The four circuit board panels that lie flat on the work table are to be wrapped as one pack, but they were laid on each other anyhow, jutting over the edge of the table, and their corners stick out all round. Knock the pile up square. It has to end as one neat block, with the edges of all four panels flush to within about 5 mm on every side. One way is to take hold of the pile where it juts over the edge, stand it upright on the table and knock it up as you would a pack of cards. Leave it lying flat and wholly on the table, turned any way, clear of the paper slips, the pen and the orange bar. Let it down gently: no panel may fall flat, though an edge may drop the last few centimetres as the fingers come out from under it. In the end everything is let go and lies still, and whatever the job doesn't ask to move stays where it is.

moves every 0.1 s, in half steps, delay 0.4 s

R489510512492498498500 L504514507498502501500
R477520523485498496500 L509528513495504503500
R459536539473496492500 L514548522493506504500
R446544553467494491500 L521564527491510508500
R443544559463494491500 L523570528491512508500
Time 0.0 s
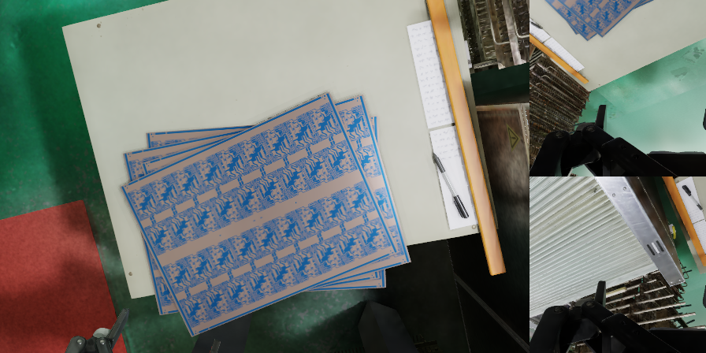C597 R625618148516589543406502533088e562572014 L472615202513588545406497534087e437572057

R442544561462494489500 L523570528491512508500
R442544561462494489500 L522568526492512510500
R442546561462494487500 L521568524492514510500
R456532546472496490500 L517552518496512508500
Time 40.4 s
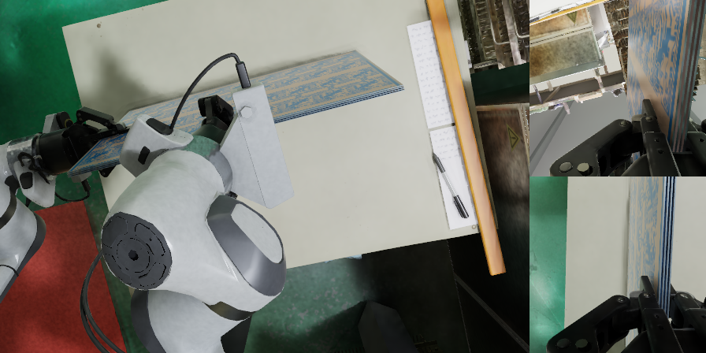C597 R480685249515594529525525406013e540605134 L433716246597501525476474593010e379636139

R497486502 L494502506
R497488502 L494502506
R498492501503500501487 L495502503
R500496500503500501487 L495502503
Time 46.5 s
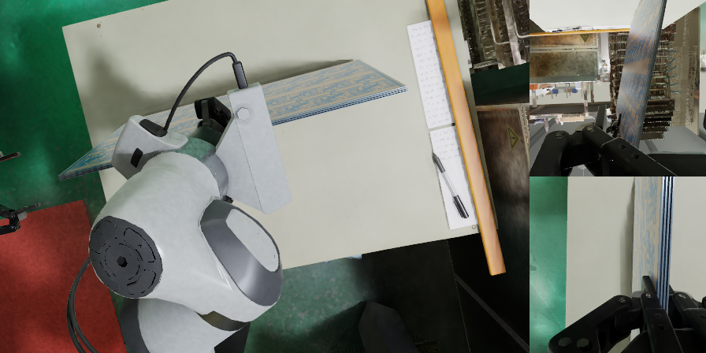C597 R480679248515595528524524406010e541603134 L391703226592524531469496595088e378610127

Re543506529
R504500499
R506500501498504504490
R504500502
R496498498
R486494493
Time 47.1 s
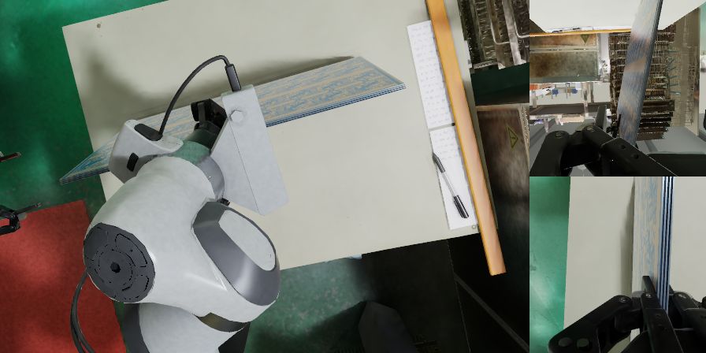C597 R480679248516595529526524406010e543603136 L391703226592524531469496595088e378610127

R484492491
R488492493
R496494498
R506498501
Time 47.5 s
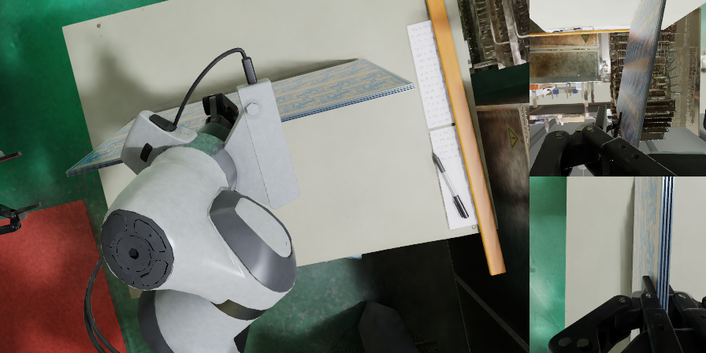C597 R481680249516595528524524406010e546604137 L391703226592524531469496595088e378610128

R509500503
R509500503
R507500503
R504500502
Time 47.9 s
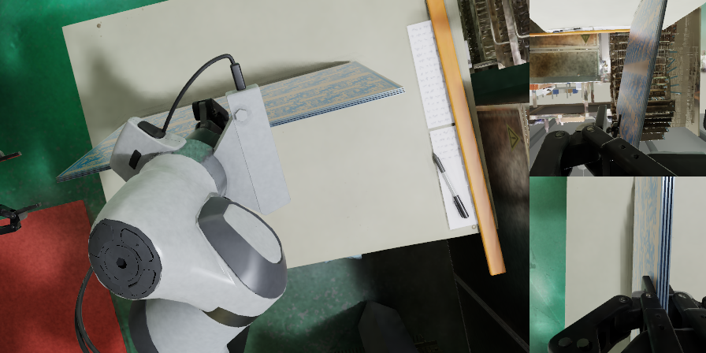C597 R479679248515595528524524406010e545604137 L391703226592524531469496595088e378610128

hold
hold
hold
hold
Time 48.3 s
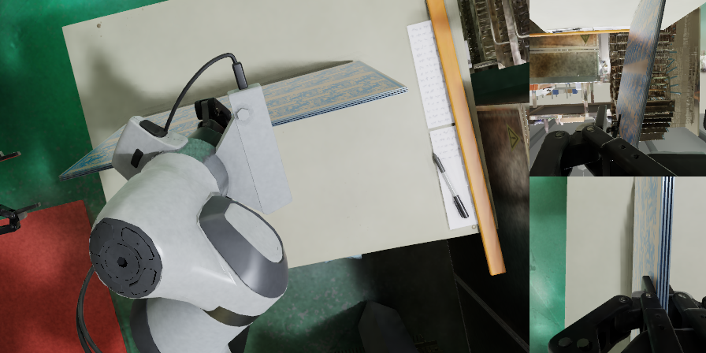C597 R480679248516595528524524406010e545604137 L391703227592524531469496595088e378610128

hold
R499502498501498502490
R502504499504498502490
R509512506511494505490
R516520513518490505490
R530532516524486508490
R539536512526486507490
R540526502519490507490
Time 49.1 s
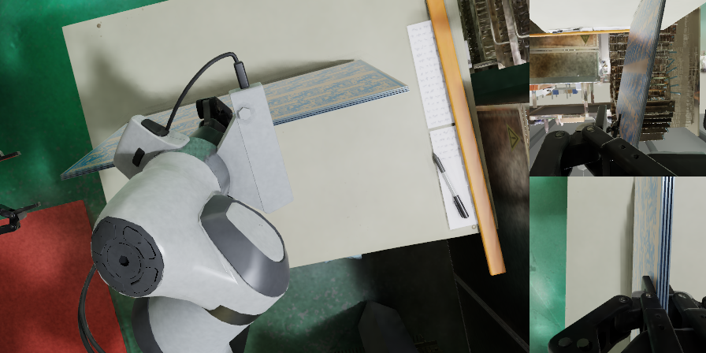C597 R480680249514594531525527407010e547603137 L391703227592524531469496595088e378610128

R537520480515494504490
R529512464513496506490
R522514457512498504490
R519514456511498505490
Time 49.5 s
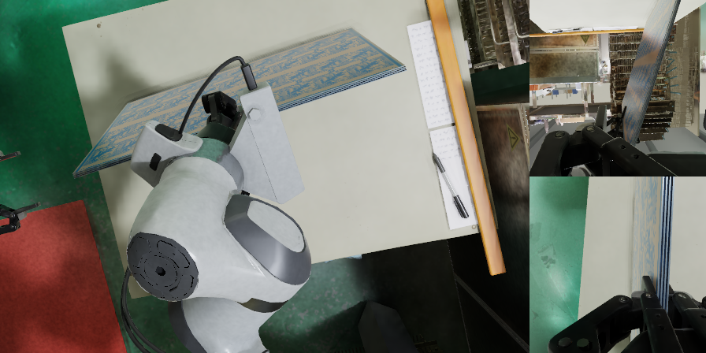C597 R482686254509591541530537412010e550599138 L391703227592524531469496595088e378610128

R518512462508500504490
R514512464506500506490
R516512466506500506490
R516514466506500506490
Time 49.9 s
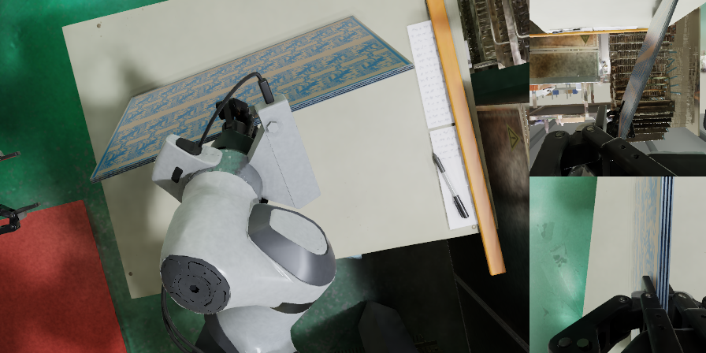C597 R485688252507588547530543415010e553594137 L391703227592524531469496595088e378610128

R516516466506500506490
R513514469505500504490
R511512473
R511510476
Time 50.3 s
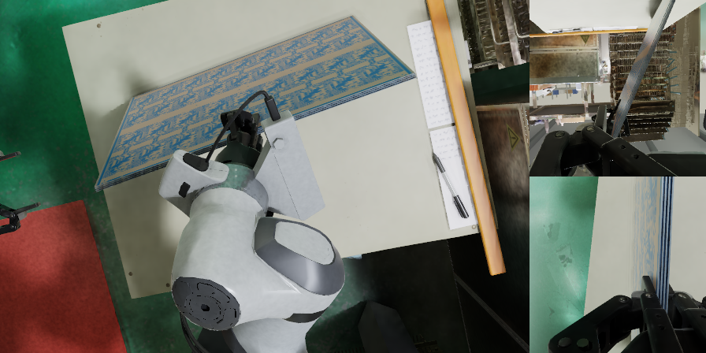C597 R486690249506586550530546416010e554591135 L391703227592524531469496595088e378610128

R510508479
R508508480
R509508482
R508506483
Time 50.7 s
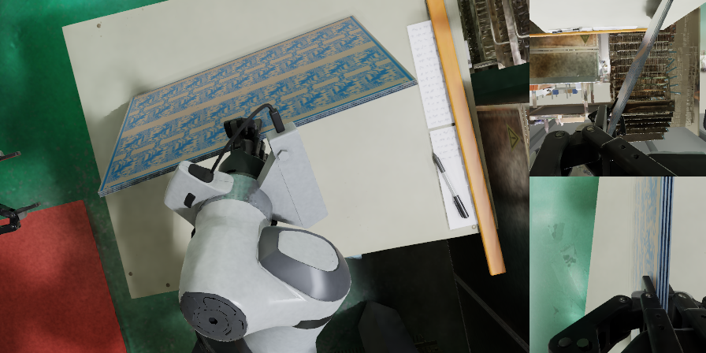C597 R486690248506586551530548417010e554589135 L391703227592524531469496595088e378610128

R507506486
R505504489
R503502493
R499502496
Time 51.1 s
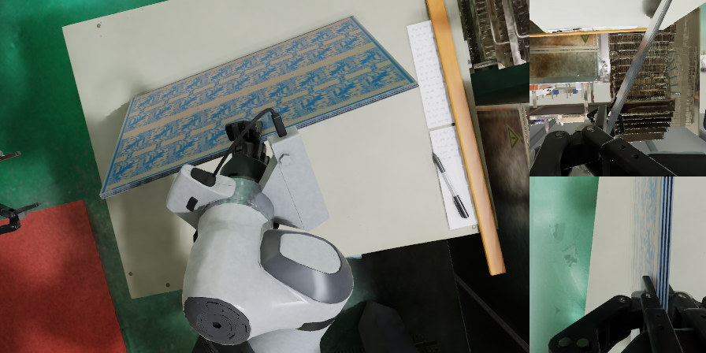C597 R487691247505585552530548418010e554588134 L391703227592524531469496595088e378610128

hold
hold
hold
R500504493501500502490
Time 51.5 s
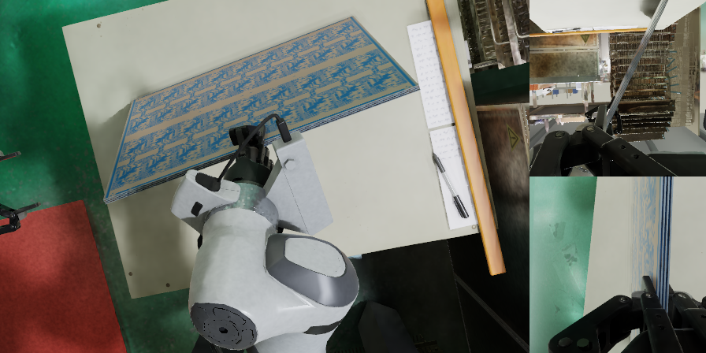C597 R487691246505585552529549418010e555587133 L391703227592524531469496595088e378610128

R502506489
R506510479507500503490
R508514473509500503490
R511518466511498505490
R513518465511498505490
R513518465509500503490
R513518465509500503490
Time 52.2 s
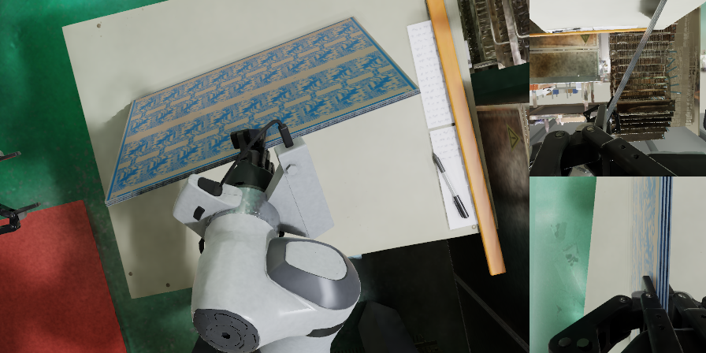C597 R488692244504584555528551419010e554585132 L391703227592524531469496595088e378610128

R513518465511500502490
R514518464511500502490
R514518464511500502490
R514518464510500501490
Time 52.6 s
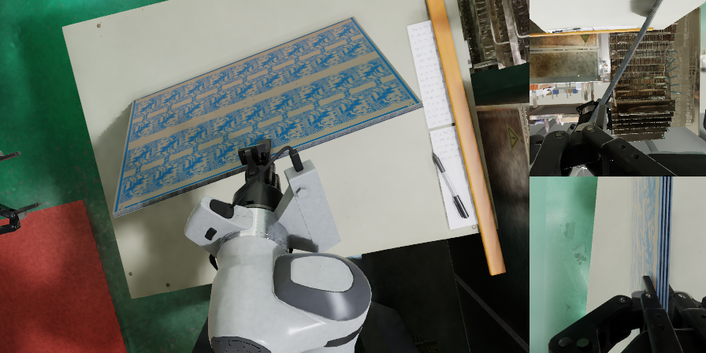C597 R490695240502581558527556422010e554582130 L391703227592524531469496595088e378610128

R514520467510500501490
R512520468510500501490
R511522466511500502490
R509522467511498502490
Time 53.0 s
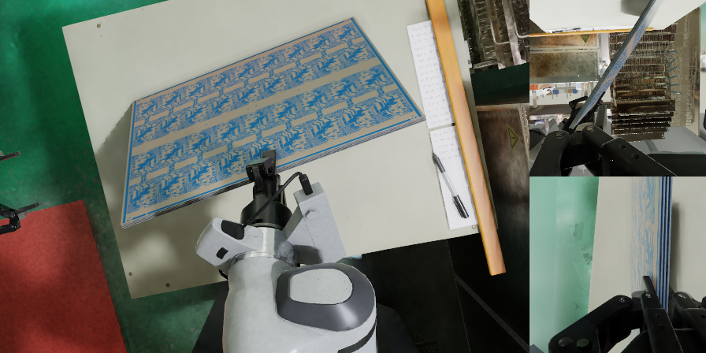C597 R492698235500578563526561425010e552580127 L391703227592524531469496595088e378610128

R509524467511498502490
R509524470511498502490
R508526468513498501490
R508528468513500501490
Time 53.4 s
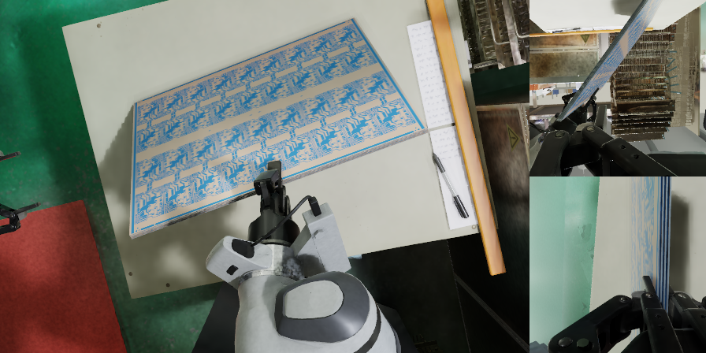C597 R493701231499574567524566429010e549579125 L391703227592524531469496595088e378610128

R509532467517500501490
R508534466520500501490
R509542463523500502490
R509548460524500501490
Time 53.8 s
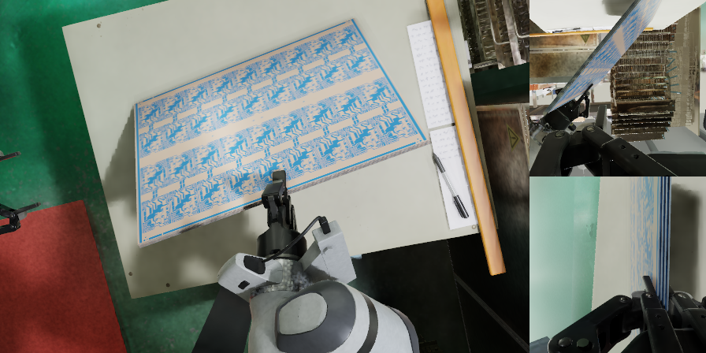C597 R495704227496570571522570432010e548579124 L391703227592524531469496595088e378610128

R510558457527500504490
R509566456529500504490
R509578456532500505490
R509588456535500506490
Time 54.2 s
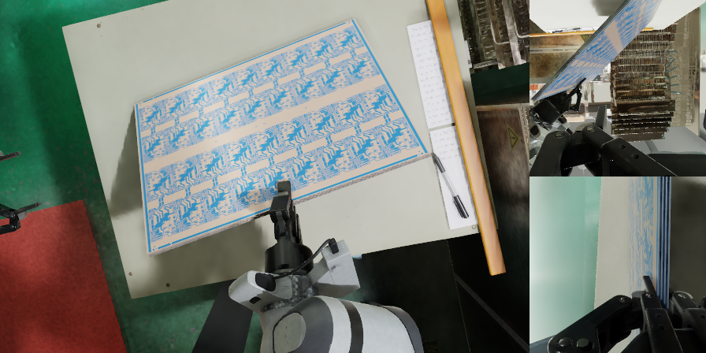C597 R498711221494563577519577439010e545580123 L391703227592524531469496595088e378610128

R503572469527498504490
R502576470527498504490
R503582472529498504490
R498570479526498502490
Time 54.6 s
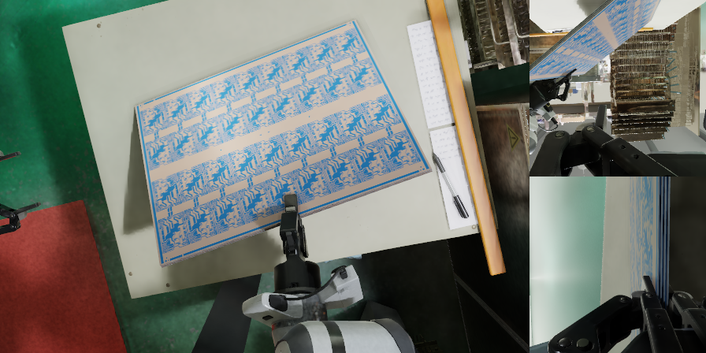C597 R500720214493552585515585450010e542583123 L391703227592524531469496595088e378610128

R499582477529498504490
R499588477531498503490
R498588479531498503490
R498588482531498503490
